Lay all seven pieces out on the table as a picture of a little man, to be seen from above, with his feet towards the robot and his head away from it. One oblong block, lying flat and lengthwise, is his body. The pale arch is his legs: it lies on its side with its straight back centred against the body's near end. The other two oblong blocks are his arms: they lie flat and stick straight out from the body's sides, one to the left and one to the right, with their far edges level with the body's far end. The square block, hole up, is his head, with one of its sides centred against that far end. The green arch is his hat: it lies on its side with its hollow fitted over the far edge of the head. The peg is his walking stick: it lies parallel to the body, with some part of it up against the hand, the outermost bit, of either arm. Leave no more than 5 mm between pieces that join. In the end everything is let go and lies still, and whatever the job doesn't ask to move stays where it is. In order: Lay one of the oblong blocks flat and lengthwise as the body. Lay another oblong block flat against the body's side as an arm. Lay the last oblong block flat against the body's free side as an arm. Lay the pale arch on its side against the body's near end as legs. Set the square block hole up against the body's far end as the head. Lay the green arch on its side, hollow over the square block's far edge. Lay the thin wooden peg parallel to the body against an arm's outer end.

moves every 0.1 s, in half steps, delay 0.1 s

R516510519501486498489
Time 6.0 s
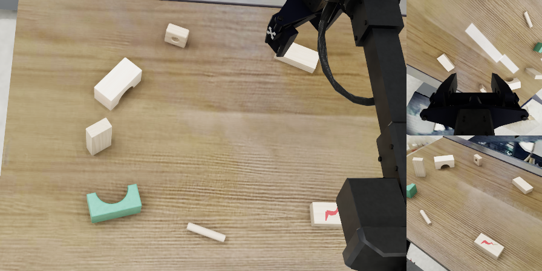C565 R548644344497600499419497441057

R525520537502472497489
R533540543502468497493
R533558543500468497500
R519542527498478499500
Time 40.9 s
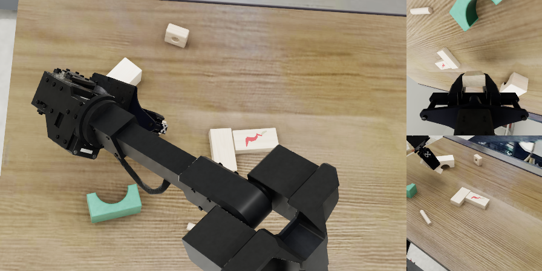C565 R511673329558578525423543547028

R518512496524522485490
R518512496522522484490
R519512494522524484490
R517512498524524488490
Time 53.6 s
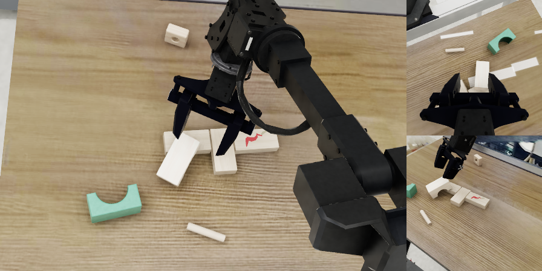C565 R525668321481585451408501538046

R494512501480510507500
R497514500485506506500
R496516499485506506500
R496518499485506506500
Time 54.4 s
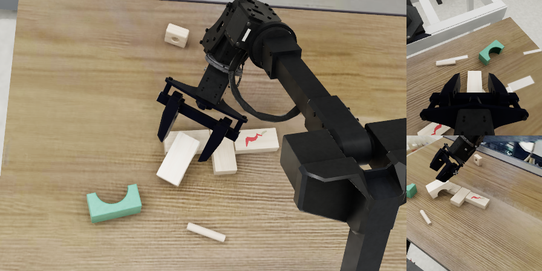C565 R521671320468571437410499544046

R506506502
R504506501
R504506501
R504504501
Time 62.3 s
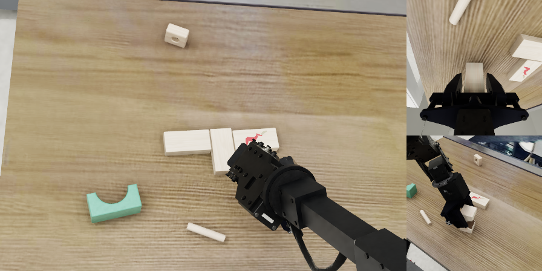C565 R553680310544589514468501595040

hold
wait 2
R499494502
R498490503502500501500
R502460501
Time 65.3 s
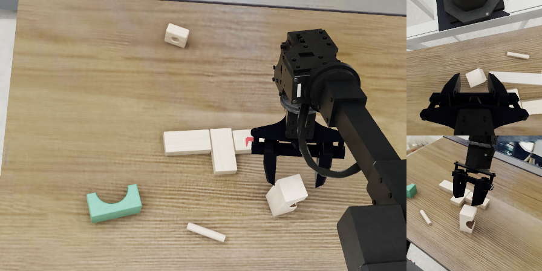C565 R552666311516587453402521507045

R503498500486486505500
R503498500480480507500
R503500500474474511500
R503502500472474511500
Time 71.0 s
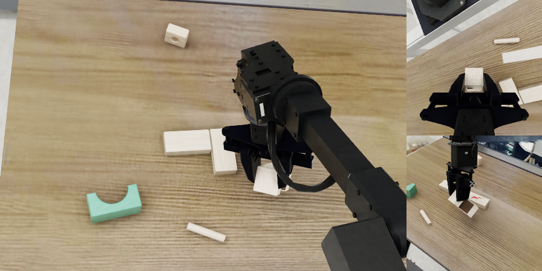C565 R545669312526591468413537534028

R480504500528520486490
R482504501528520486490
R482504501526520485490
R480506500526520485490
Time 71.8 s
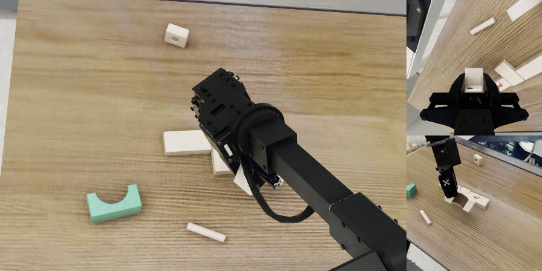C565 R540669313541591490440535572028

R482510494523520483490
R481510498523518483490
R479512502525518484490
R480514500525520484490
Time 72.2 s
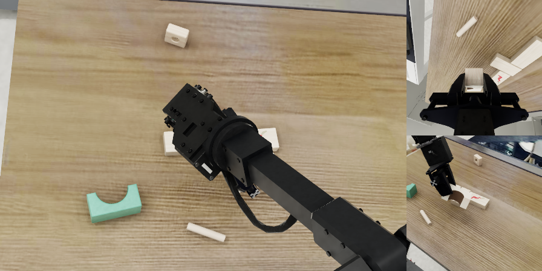C565 R538670314550587500457525587028

R482516497522518484490
R482518497520518483490
R482518497522520481490
R482522497523520483490
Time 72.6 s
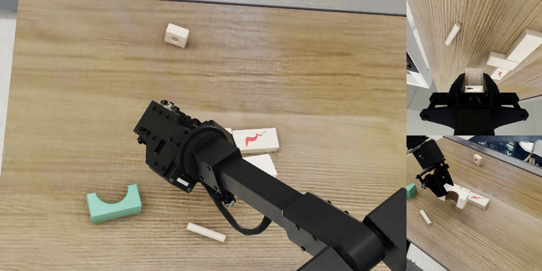C565 R535672314560580505474513596028

R481526496523520483490
R484532498514512488490
R488536499506504492490
R494532501505502496490
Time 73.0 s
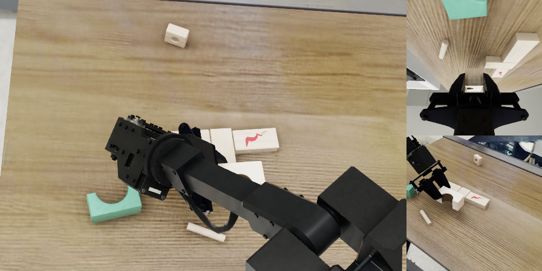C565 R533675313568573507487502599028

R493528502504502498490
R493526502
R494520501
R496516502503502500490
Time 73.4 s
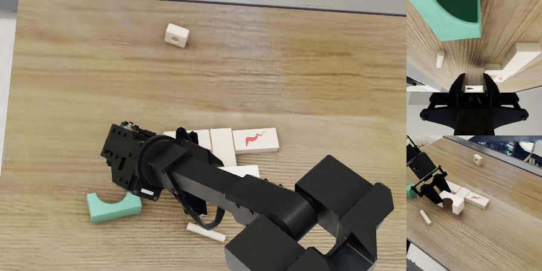C565 R533679314570571507489501599028

R499518504
R501522506
R501520506
R500514503
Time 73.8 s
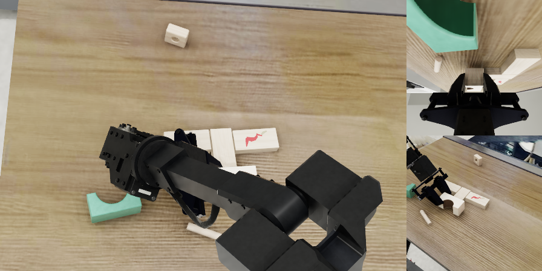C565 R532681315570571508488500599028

R499510502
R500508500
R500508500
R500506500
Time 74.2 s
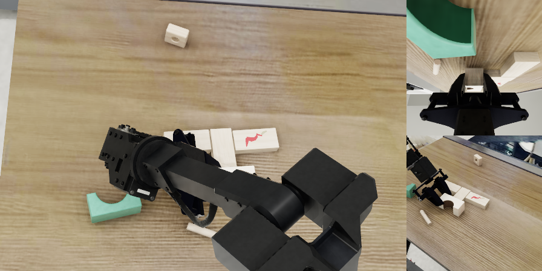C565 R532682315570571508488500599028

hold
hold
hold
hold
R500500500500502500514
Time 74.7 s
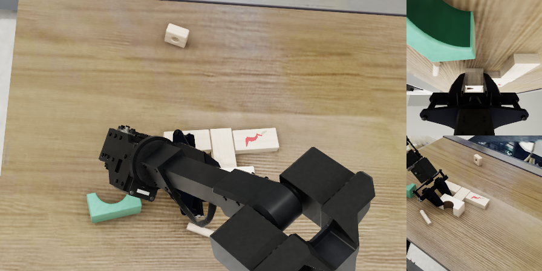C565 R532682315570571508488500599028

R500500500500500500514
R498500499499500502510
hold
hold
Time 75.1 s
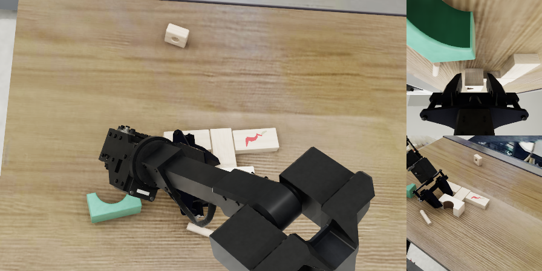C565 R532683315570571508489500599040

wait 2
R500496500
R500494500
R501462498
R500434497
R497438510502494497506
R492460524505486496506
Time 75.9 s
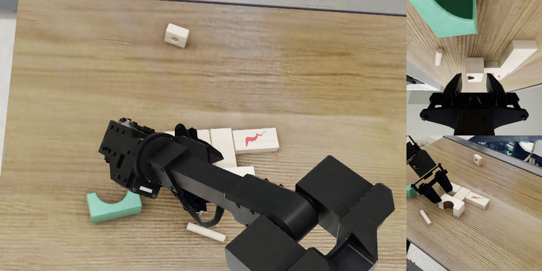C565 R532676315570571508488500599041

R492474527505480494500
R493474525505480494500
R488482539506474489500
R484492551507466488500
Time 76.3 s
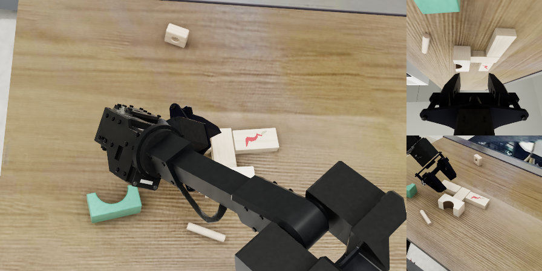C565 R531671321571568520476497597046

R488496556507464488500
R491500556505464486500
R491500556507466488500
R489502554507466488500
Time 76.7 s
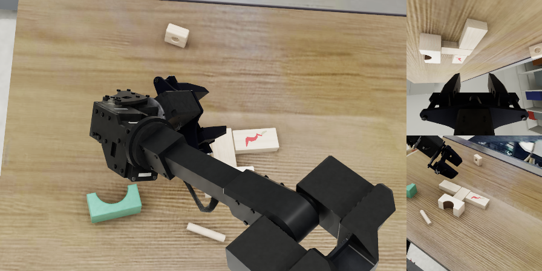C565 R528669333568560542452493587046

R489502554505466486500
R492502557505466486500
R492506557507466488500
R493508555508466486500
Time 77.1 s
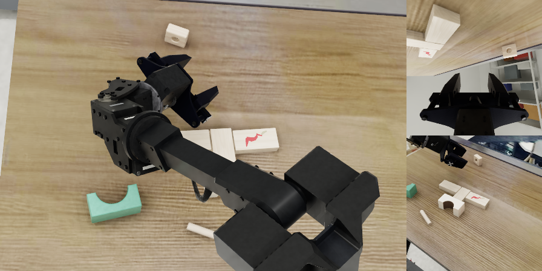C565 R525668344559552562430492571046

R493508555508468486500
R495510556508470489500
R496512555509472492500
R501514546506476492500
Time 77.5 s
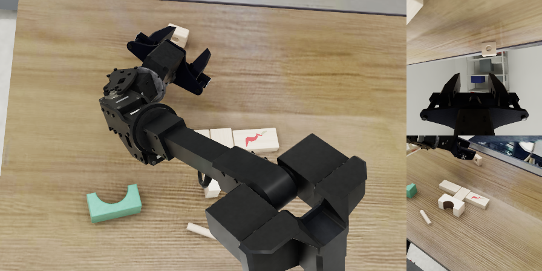C565 R521669355545542579414496551046

R503514535505482494500
R504516528504488495500
R503518522502490497500
R502518517502492497500
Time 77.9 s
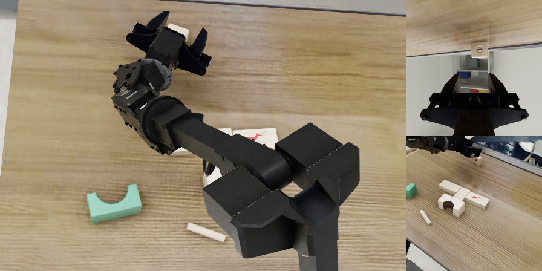C565 R520671362535537586408498538046

R504514515501494496500
R503512512500494497500
R503512512501494498500
R502512514501494498500
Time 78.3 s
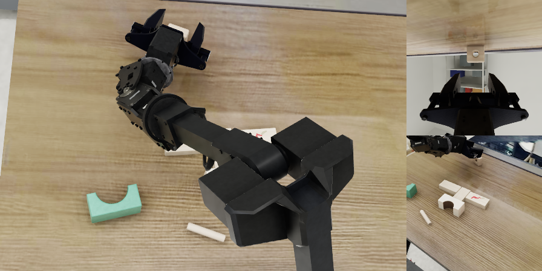C565 R520673365530535589405499532046

R504514511501496498500
R505508506
R506506502
R504502501
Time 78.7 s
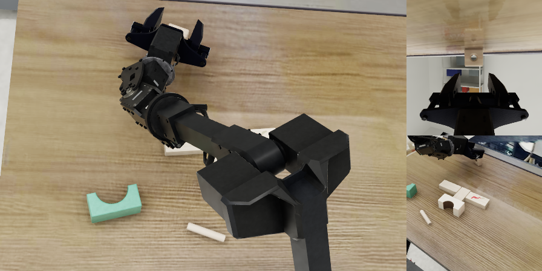C565 R519674366528534590404500529046

R504502501
R504502501
R504502501
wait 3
R496514499
R491530498501498498500
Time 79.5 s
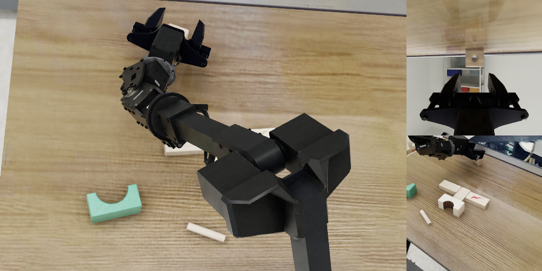C565 R520675366528534590405499530046

R492538497
R495536496
R498524499
R498516499
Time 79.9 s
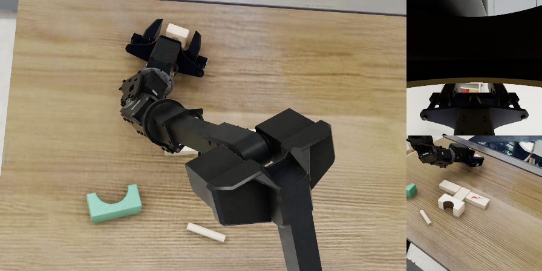C565 R520681366527535590404500529046

R498512499
R496504499501500498473
R496500499501500498473
R496498499503500500483
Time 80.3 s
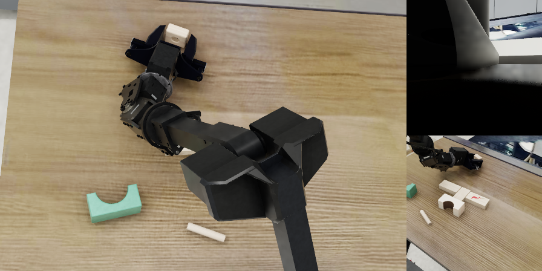C565 R520684366527535590404500529033

R496498499503500500491
R498498499501500498491
R497498500501500498491
R497482498498500499490
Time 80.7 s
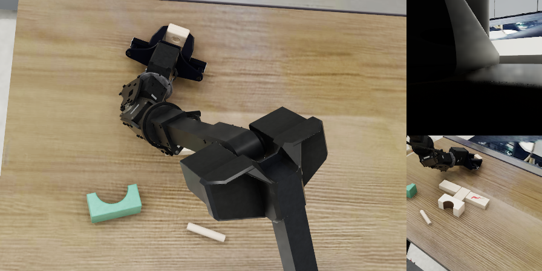C565 R520684366528534590405500530029

R501466496
R500470497
R497480498
R497496498
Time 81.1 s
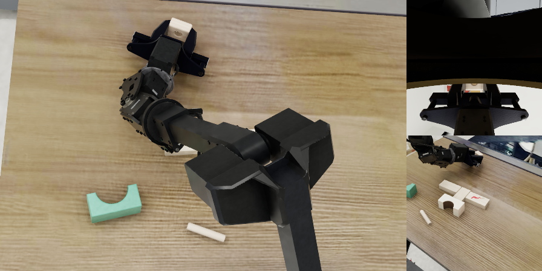C565 R520680367529533590405500531029

R497498498
R497496498
R497496498
R497496498
hold
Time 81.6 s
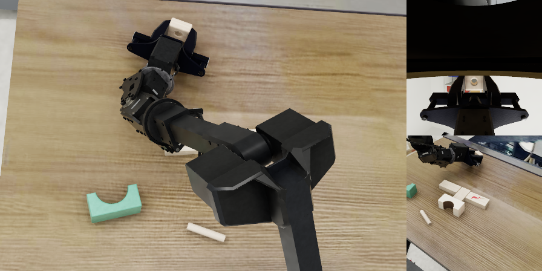C565 R520680366529534590405500531029

hold
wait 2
R510492493486498502490
R520484487473498502490
R522476487471498505490
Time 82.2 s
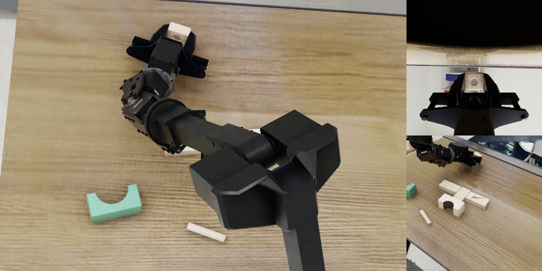C565 R520680364527541587404503528029

R521478486471496505490
R524484485469496504490
R524486485469498504490
R523484490471498505490
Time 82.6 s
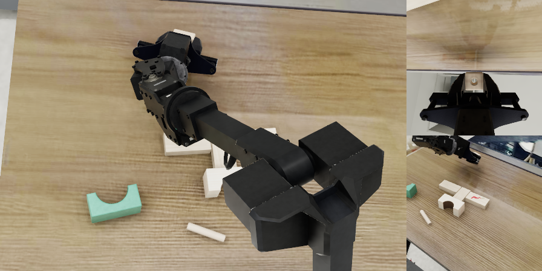C565 R521678360521562575403507521029

R519484492471498508490
R523486490470498507490
R526488489469498504490
R526488489469500504490
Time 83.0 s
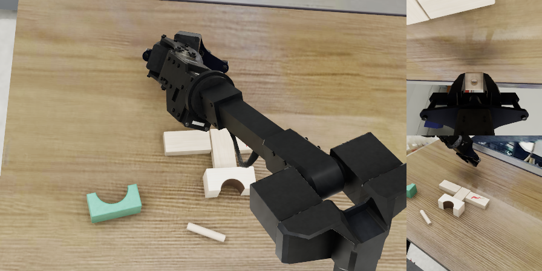C565 R523678355515580558401509513029

R527492488468500503490
R526500485466500502490
R526508482464500501490
R525506484463498502490
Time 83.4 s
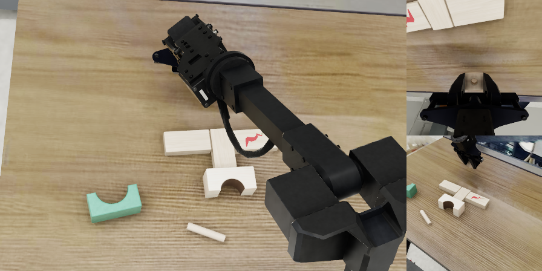C565 R525677351511592538401509506029

R525504484463498502490
R525504484463498502490
R524510481462498501490
R523510483463498502490
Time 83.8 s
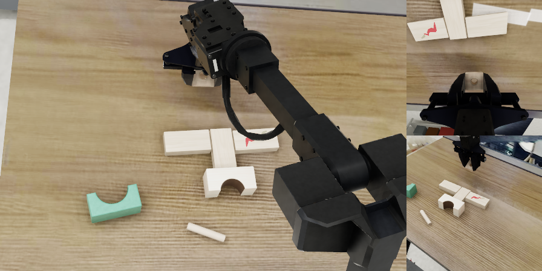C565 R528676347507599515400507499029

R523510483463498502490
R524512481462498501490
R523514480462496501490
R523516480462496501490
